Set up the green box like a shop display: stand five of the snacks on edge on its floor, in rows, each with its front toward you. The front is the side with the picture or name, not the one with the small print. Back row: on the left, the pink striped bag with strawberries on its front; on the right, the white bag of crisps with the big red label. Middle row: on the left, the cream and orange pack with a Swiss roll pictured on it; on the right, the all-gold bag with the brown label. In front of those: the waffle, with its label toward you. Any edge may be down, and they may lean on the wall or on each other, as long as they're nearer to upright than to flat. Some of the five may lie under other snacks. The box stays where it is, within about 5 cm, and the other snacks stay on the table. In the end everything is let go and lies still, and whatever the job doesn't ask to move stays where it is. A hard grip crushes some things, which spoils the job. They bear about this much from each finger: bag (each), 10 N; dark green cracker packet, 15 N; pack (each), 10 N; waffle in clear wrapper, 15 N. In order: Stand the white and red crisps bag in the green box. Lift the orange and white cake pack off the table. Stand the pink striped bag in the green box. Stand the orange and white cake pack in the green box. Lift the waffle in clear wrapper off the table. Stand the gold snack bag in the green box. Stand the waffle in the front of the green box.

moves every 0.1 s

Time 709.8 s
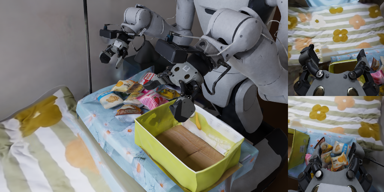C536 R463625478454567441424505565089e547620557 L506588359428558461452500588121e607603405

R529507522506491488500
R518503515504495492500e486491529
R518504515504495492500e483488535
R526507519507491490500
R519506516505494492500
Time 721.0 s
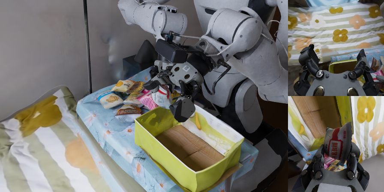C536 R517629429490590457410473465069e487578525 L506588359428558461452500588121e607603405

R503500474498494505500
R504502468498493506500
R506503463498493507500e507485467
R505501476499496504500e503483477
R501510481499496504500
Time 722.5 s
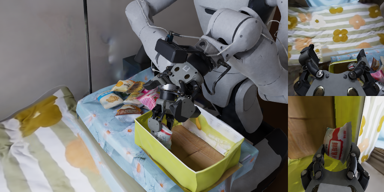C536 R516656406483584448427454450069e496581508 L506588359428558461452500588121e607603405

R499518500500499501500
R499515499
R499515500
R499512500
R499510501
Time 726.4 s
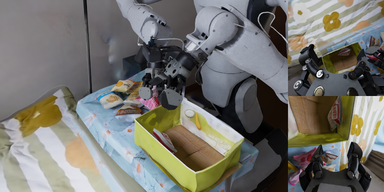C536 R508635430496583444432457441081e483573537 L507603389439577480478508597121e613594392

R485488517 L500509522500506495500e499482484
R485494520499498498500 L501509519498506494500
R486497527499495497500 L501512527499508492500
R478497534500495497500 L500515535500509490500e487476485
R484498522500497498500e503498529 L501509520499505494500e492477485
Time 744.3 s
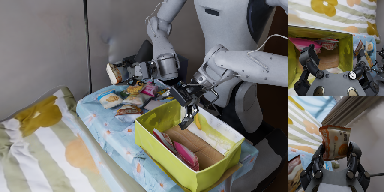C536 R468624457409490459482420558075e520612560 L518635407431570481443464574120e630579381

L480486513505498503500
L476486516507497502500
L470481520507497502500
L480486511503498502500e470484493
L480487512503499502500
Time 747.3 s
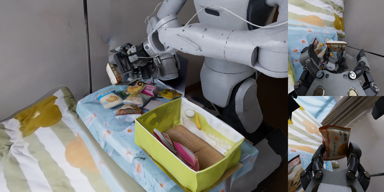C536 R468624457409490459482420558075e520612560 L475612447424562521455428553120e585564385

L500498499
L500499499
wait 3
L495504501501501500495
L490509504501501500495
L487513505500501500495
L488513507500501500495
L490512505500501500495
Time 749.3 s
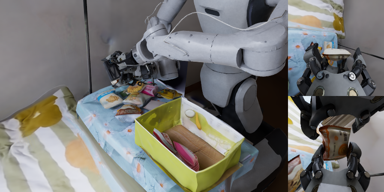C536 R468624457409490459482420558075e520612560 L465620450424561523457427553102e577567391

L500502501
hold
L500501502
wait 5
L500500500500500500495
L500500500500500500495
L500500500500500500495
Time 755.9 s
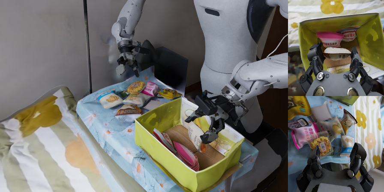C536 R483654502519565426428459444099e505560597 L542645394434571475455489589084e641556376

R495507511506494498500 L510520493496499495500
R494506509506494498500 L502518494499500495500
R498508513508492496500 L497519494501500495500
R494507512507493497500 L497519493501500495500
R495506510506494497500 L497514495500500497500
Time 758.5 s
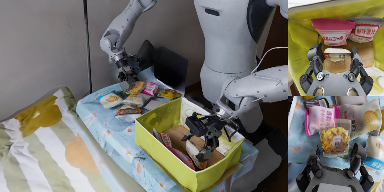C536 R488673508546579459445489417099e500579585 L539660389442577475454494589084e631561375

R503506496 L497500499
R504506497 L497500499
R505506497e496498496 L498500498
R504505498e495496496 L498500499
R500502501
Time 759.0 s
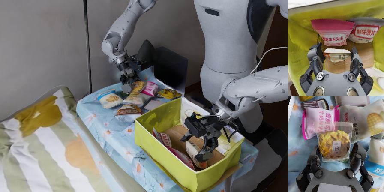C536 R490675507546578459445489417099e499579583 L539660388442577475454494589084e631561375

R497500501
hold
hold
hold
hold
R500500500500500500495 L501499499500500499522
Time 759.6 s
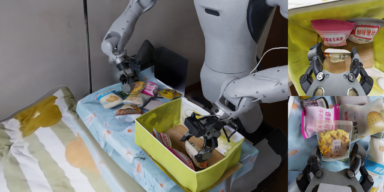C536 R489675507546579459445489417098e499579583 L539660388442577475454494589087e631561375

R500500500500500500495 L501498500500500499522
R500500500500500500495 L503495501500500500516
R500500500500500500495 L506493504
R500500500500500500495 L511485508
R500500500500500500495e495494498 L514478513501500498500
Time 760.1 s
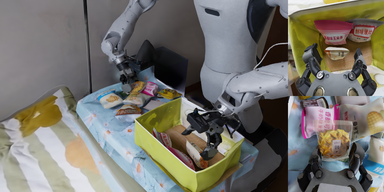C536 R489675507546579459445489417091e499579583 L540656389442577474453495588105e633560375

R500500500500500500495e494493498 L509476522504498496500
R499500501501500500495 L500475528507496495500
R499500500500500500495 L496479526506497496500
R501500500500500500495 L492480527506497496500
R501500500500500500495 L492481531508496494500
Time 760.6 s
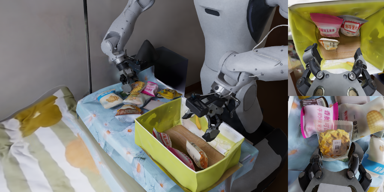C536 R489675507546579459445489417085e498577583 L542646401453586478445491583105e630556374

R501500500500500499495 L489478535508497495500
R500500500500500500495 L492485519503499497500
R500500499500500500495e495493498 L493486518502499496500
R500500499500500500508e494493497 L494486527505497493500
L489482531505498494500
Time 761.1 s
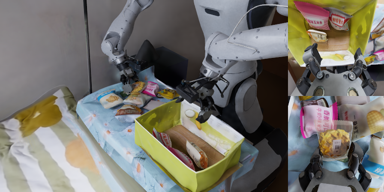C536 R489675507546579459445489417083e496576582 L539638415463592485439488579105e610543373

L490489532503499493500
L490495534501500491500e445476518
L491498534500501491500e446478523
L491500533499502492500
L492503534499502491500
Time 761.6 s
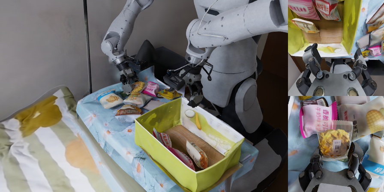C536 R489675507546579459445490417083e496575582 L535637432479597487437496578105e586535383

L491505537499503490500e451486536
Re496494498 L493503521499502495500e468482528
Re495493498 L494502520499502495500
L496504526499501491500
L492505537499502490500e464491545
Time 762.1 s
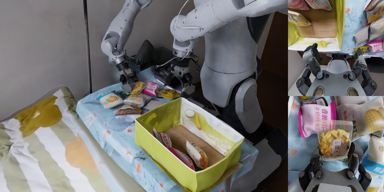C536 R489675507546579459445489417083e495574581 L532638447493599487440506580105e569530397

L495504523499501494500e476485536
L494504520500501495500
L494507525501500492500
L493508533502500492500e479500540
L493513532504497493500e483503534
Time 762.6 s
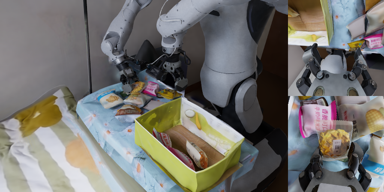C536 R489675507546579459445490417083e495574581 L529641460504599489441511580105e558528413

Re496494498 L492519528507494494500
Re496494498 L495518522507494496500
L497520522508494496500e493510515
L497522524510493496500e493511515
L496520517508493497500
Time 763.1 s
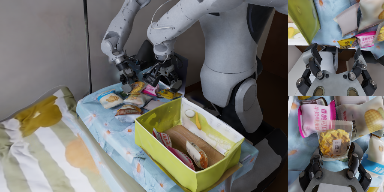C536 R489675507546579459445489417083e494573580 L526650473512599504434505575105e553535422

L497517515507494497500
L498514515506495497500
L498513513506496498500
L499510510505496498500
Re496495498 L500509507503497499500e498505505
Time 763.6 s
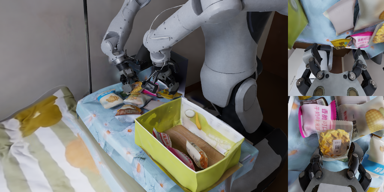C536 R489675507546579459444490417083e494572580 L524657480515597517427500568105e553543423

Re496494498 L500507506503498499500e498502506
L501506505502499499500
L499505504502498499500
L500506505502498499500
L500506505502498499500
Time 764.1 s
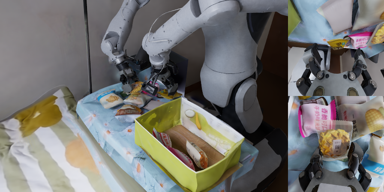C536 R489675507546579459445490417083e493571580 L523659483516597521425498566105e552545424

L501504504
L501502502
hold
hold
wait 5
L503510501500498499495
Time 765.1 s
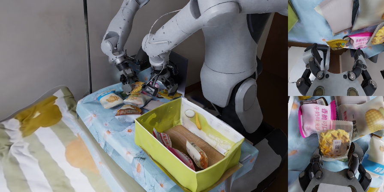C536 R489675507546579459445490417083e493571580 L524660484516596522424498565105e552547425

L505520503499497498495
L506524503499497498495
L505520504
L504516502499498499500
L503513502e502516499
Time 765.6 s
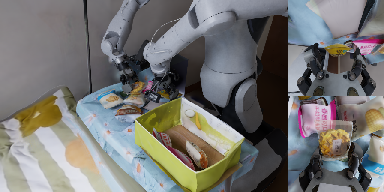C536 R489675507546579459445490417083e493571580 L526670485518596521422501562100e552554427

L502510501e503515497
L501508502
L500507500
L500507500
L501507501
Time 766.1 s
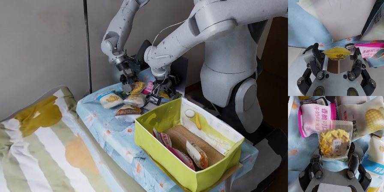C536 R489675507546579459445490417083e493571580 L527674486518596521421501562100e553559427

L501507501
L500504500
hold
hold
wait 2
L499500498500500500495
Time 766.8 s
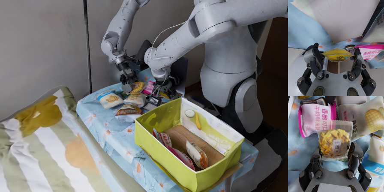C536 R489675507546579459445490417083e493571580 L527675486518596521421501562100e553560428

L498500497500500500495
L498500497500500500495
L498500497499500500495
L499500498499499500495
L499500499500499500495
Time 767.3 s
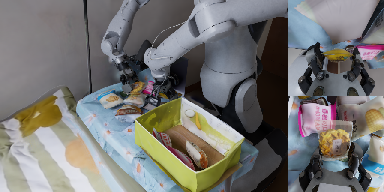C536 R489675507546579459445490417083e493571580 L527675486518596521421501562092e553560428

L500500499500500500495
L500500499500500500495
L500500499500500500495
L500500499500500500495
L500500500500500500495
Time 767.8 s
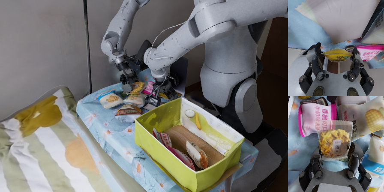C536 R489675507546579459445490417083e493571580 L526675486518596521421501562089e553560428

L500500500500500500495
L500500500500500500508
R499494501498502500500 L499497499499501502500
R498488501497504500500 L498494497497502503500
R494477502493509501500 L496487495494503506500
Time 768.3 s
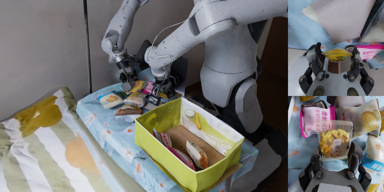C536 R488672506544577454441486420083e494569583 L526674484515597517422500563089e552557427

R492469501490512502500 L495482493492505509500
R493471500489513504500 L494477493492506511500e499480492
R495475494489514505500 L492475490491507512500e500480491
R499481489489513505500 L489472488491506511500
R500486486489511505500 L487470486491506510500
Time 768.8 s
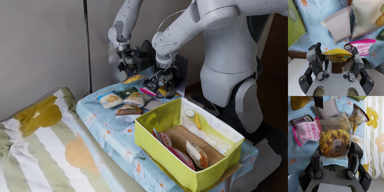C536 R485659501524567430427465441083e501561593 L521662479496600501430497571089e552547425

R502493491493507503500 L489478488494504507500
R503495492494506503500 L488480487495503506500
R501493489493508504500 L485477484494503506500
R503492488493508504500 L483474483494503506500
R503492489493508504500 L483473483494503507500
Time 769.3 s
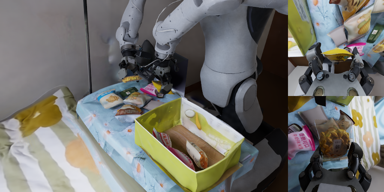C536 R484655495508558419423452457083e502560595 L514650471485598491434497575089e553536424

R502492488492508504500 L482473482494504507500
R503493488492507504500 L483474483494504506500
R503493487492508504500 L485474481494504507500
R503492486491509504500 L486473479494504508500
R504494487492507503500 L488476480494504507500
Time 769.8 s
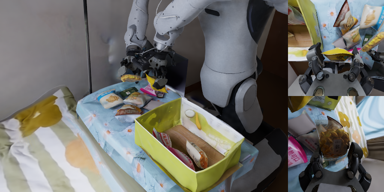C536 R483650488490545411423440478083e502562594 L506638461472594482440497580089e556526421

R504494487493507503500 L493478477495504506500e510473498
R503492485492508504500 L499479473495505507500e513470495
R504493486492507503500 L500480471495504506500
R504494487492507503500 L503482471495504506500
R503493486492508504500 L504482469496505507500
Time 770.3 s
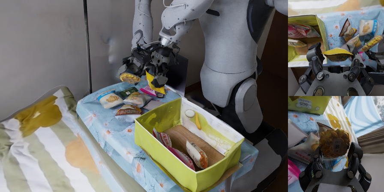C536 R482645481473530408427432499083e501567592 L505628449459589478447497585089e562514417

R505493485492507503500 L506483469496505506500e518475491
R505491483492507501500 L506482469496505506500e519475493
R504488481491507500500 L506481467495505506500
R504487480491506499500 L506482468496504506500
R502483476490507497500 L508488469495504507500
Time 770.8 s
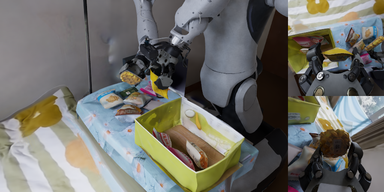C536 R482640472460516410429432519083e500575587 L508619434447582476456497590089e571505411

R501479472488509495500 L511492467494504507500
R503482477490506496500e504520492 L511497476496503504500
R504483477490505496500e507522492 L513509481496501504500
R501482476489508494500 L516520482496501506500
R502484478491506495500 L519523486497500503500e493521487
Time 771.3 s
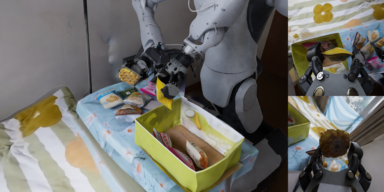C536 R482631462450504414429442539083e500584581 L512620423438573473460499591089e574505407

R503483479491505496500 L519525489496500502500e491526488
R500482479490507496500e512526487 L518528489496500504500
R501481477490507496500e516530486 L522532489496500502500
R501486481491506495500 L519528491497500501500
R501489484493505496500 L514522494498500502500
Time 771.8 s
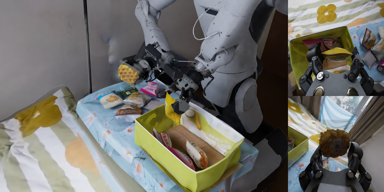C536 R482622451440494420430455556083e505595574 L521633417433567468459503591089e569519402

R500490487494504497500 L510517494498500502500
R500490489495503498500e517519493 L508514495498500501500
R499491491496503499500e520519497 L506511496
R500497495497503498500 L505509497498500501500
R501498495498502498500 L504507497e499513496
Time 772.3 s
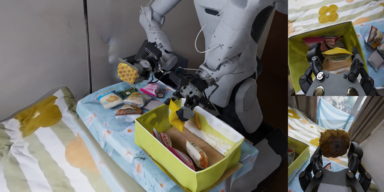C536 R482619446436491424432461562083e510602570 L524638415432565466459505591089e567526401

R500496495498502499500 L504508498e500512495
R499495495497502500500e519514498 L504507497499500501500
R499494495497502500500e523516498 L503506496
R499500498498502498500 L503506497
L501502498
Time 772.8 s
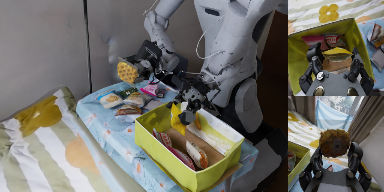C536 R482617444434489426433465565083e516607568 L526642414431564465459505591089e566531399

hold
hold
hold
L497510500498500501500
L495519500496501501500
L497524500496501500500
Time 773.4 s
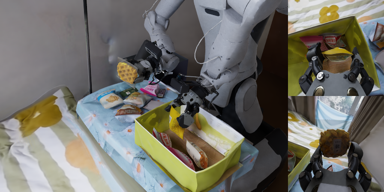C536 R482617444434489426433465565083e517607568 L525646414430562464460508591088e565536400

L497521499497501500500
L497518499497501500500
L497514500
L498511501e501514499
L498509500498500500500e502512498
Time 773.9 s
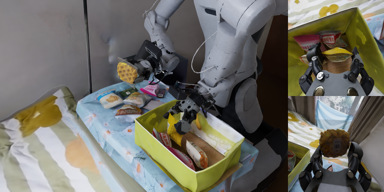C536 R482617444434489426433465565083e517607568 L524653413429560462461511591088e563544402

L498508499
L498507499
L497507498
L498507498
L499504499
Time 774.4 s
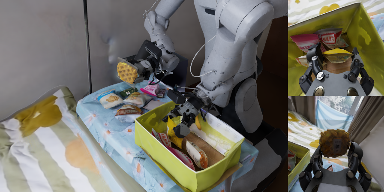C536 R482617444434489426433465565083e517607568 L523656412430559461460512591088e563547402

hold
hold
hold
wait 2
L500500500500500500514
L501499501500500500511
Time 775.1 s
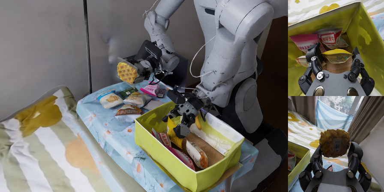C536 R482617444434489426433465565083e517607568 L523656412430560461460512591095e563547402

L504497502500500500507
L507495504
L512486508501500500500
L515478511502499500500
L507467512506495499500
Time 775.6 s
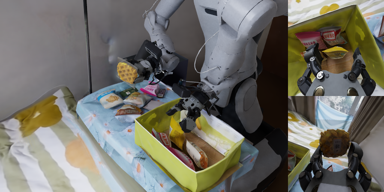C536 R482617444434489426433465565083e517607568 L527652415430560462460511591099e564545401

L497459512510493499500e517463483
L485449511513491500500e524454480
L482446510515489500500
L477442511515489501500
L477443511514490500500
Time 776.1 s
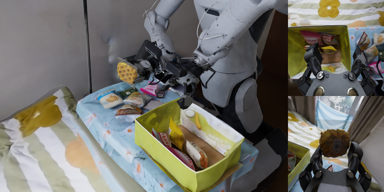C536 R482617444434489426433465565083e517607568 L522627421440572466443491582099e575522393

L477443511514490500500
L477443511514489501500
L472450515513489502500
L466458519511490502500
L466472521507492501500
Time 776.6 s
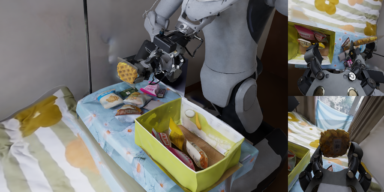C536 R482617444434489426433465565083e517607568 L509605428446580472429475565099e583510394

L468481522504494501500
L471487522503495501500
L482492513502497501500e488491519
L485494511502497500500e490491519
L484493510501496500500
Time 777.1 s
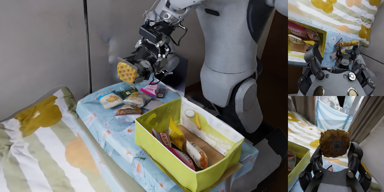C536 R482617444434489426433465565083e517607568 L498600436449581472424472558099e576507403

L482492512501497501500
L486494511501498500500
L489496508501498500500
L492497507e496494512
L494497505501499500500e497493512
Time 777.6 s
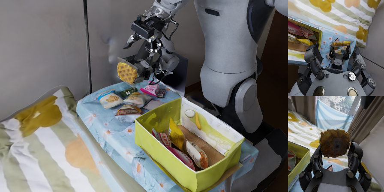C536 R482617444434489426433465565083e517607568 L493598441450582472422471555099e572506409

L494496504
L493497503500498501500
L494498505
L494497505501499500500
L497498503
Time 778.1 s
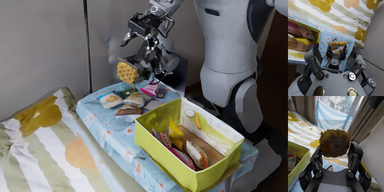C536 R482617444434489426433465565083e517607568 L490597443450582471421470553099e570505412

Le500496505
Le500496505
hold
hold
hold
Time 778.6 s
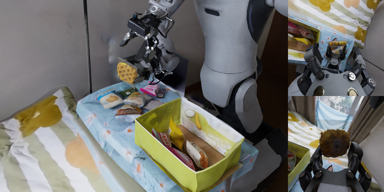C536 R482617444434489426433465565083e517607568 L490597443450582472421470553099e570505414

L497505497500499499512
L493510495500499498512
L491514493499499497509
L491514494
L492512495500499498500
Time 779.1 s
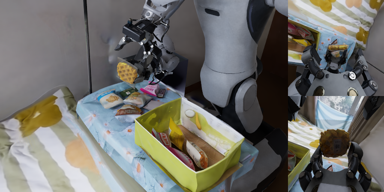C536 R482617444434489426433465565083e517607568 L486602441453583470419472552111e567508415

L495510496e495500509
L496507496e497497510
L496505496499500499500
L495505496
L496506497500499499500
